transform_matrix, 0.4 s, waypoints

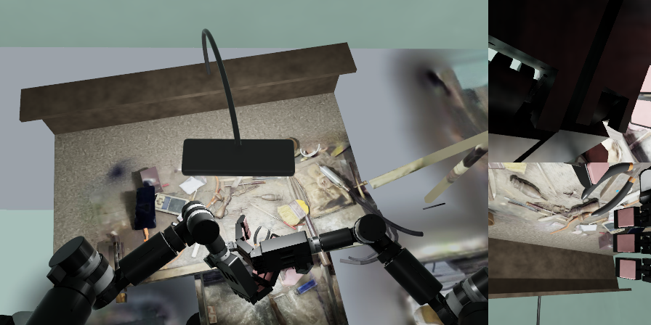R 417 -24 166, -2 42 -91, 36 85 39, 62, tips -26 91 162, -22 155 181, -26 177 156, -24 196 129. L 364 -11 118, 33 -2 -94, 42 90 12, 15, tips -22 -100 154, -34 -123 142, -40 -130 108, -39 -155 88. Camera 42 24 1452, 43 1 -90, 1 -100 -1
right matrix: -0.933 0.358 -0.025 0.417 0.315 0.849 0.424 -0.024 0.173 0.388 -0.905 0.166; gripper: 0.062; thumb: -0.026 0.091 0.162; index: -0.022 0.155 0.181; middle: -0.026 0.177 0.156; ring: -0.024 0.196 0.129
left matrix: -0.848 0.418 0.327 0.364 0.435 0.900 -0.024 -0.011 -0.304 0.122 -0.945 0.118; gripper: 0.015; thumb: -0.022 -0.100 0.154; index: -0.034 -0.123 0.142; middle: -0.040 -0.130 0.108; ring: -0.039 -0.155 0.088

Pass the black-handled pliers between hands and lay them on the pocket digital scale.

right matrix: -0.934 0.358 -0.024 0.418 0.314 0.849 0.424 -0.040 0.172 0.388 -0.905 0.183; gripper: 0.061
left matrix: -0.847 0.419 0.327 0.364 0.435 0.900 -0.025 -0.011 -0.305 0.121 -0.945 0.119; gripper: 0.014; thumb: -0.022 -0.099 0.155; ring: -0.040 -0.150 0.084
